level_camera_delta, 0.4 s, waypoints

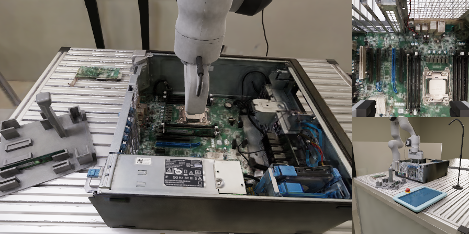R 50 319 370, -1 100 1, 2 -1 100, 78. Camera 478, 3 73 68, 100 -5 0

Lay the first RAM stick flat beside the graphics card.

R510580491500500500501
